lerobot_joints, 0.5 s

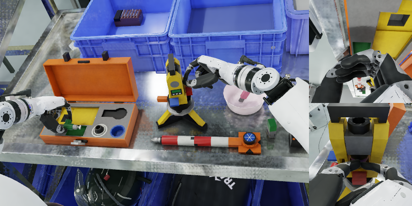R joints -73 -35 74 -63 -50 8 25, 600 -76 138, -12 90 -42, 99 13 0, 0, tips 14 112 188, 11 144 196, -3 112 149, -21 118 147, -39 122 154. L joints -51 42 -32 -93 -32 22 -71, 533 260 65, -6 -55 -83, 100 -6 -3, 31, tips 74 108 181, 67 164 186, 66 116 142, 83 113 134, 100 129 128. Camera 3 -176 721, 66 21 -72, 10 -98 -19
{"right_j1.pos": -72.5, "right_j2.pos": -35.2, "right_j3.pos": 73.5, "right_j4.pos": -63.4, "right_j5.pos": -50.3, "right_j6.pos": 8.5, "right_j7.pos": 24.8, "right_grip.pos": 0, "right_thumb_x.pos": 13.6, "right_thumb_y.pos": 111.6, "right_thumb_z.pos": 188.4, "right_index_x.pos": 11.3, "right_index_y.pos": 144.2, "right_index_z.pos": 195.5, "right_middle_x.pos": -3.2, "right_middle_y.pos": 112.5, "right_middle_z.pos": 148.6, "right_ring_x.pos": -20.8, "right_ring_y.pos": 117.6, "right_ring_z.pos": 146.8, "right_little_x.pos": -39.5, "right_little_y.pos": 122.3, "right_little_z.pos": 153.6, "left_j1.pos": -50.5, "left_j2.pos": 41.9, "left_j3.pos": -32.2, "left_j4.pos": -93.0, "left_j5.pos": -31.8, "left_j6.pos": 22.2, "left_j7.pos": -70.9, "left_grip.pos": 33, "left_thumb_x.pos": 74.1, "left_thumb_y.pos": 107.7, "left_thumb_z.pos": 180.7, "left_index_x.pos": 66.7, "left_index_y.pos": 164.4, "left_index_z.pos": 186.2, "left_middle_x.pos": 65.7, "left_middle_y.pos": 116.3, "left_middle_z.pos": 142.4, "left_ring_x.pos": 82.9, "left_ring_y.pos": 113.2, "left_ring_z.pos": 133.9, "left_little_x.pos": 99.6, "left_little_y.pos": 129.2, "left_little_z.pos": 127.5}

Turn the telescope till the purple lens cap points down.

{"right_j1.pos": -72.3, "right_j2.pos": -35.4, "right_j3.pos": 73.5, "right_j4.pos": -62.3, "right_j5.pos": -50.2, "right_j6.pos": 7.2, "right_j7.pos": 26.2, "right_grip.pos": 0, "right_thumb_x.pos": 13.6, "right_thumb_y.pos": 111.2, "right_thumb_z.pos": 188.5, "right_index_x.pos": 11.3, "right_index_y.pos": 144.5, "right_index_z.pos": 195.6, "right_middle_x.pos": -3.2, "right_middle_y.pos": 112.5, "right_middle_z.pos": 148.6, "right_ring_x.pos": -20.8, "right_ring_y.pos": 117.6, "right_ring_z.pos": 146.8, "right_little_x.pos": -39.5, "right_little_y.pos": 122.3, "right_little_z.pos": 153.6, "left_j1.pos": -50.5, "left_j2.pos": 41.9, "left_j3.pos": -32.2, "left_j4.pos": -93.0, "left_j5.pos": -31.8, "left_j6.pos": 22.2, "left_j7.pos": -70.9, "left_grip.pos": 0, "left_thumb_x.pos": 74.0, "left_thumb_y.pos": 107.3, "left_thumb_z.pos": 180.8, "left_index_x.pos": 66.7, "left_index_y.pos": 164.4, "left_index_z.pos": 186.1, "left_middle_x.pos": 65.7, "left_middle_y.pos": 116.3, "left_middle_z.pos": 142.4, "left_ring_x.pos": 82.9, "left_ring_y.pos": 113.2, "left_ring_z.pos": 133.9, "left_little_x.pos": 99.6, "left_little_y.pos": 129.2, "left_little_z.pos": 127.5}
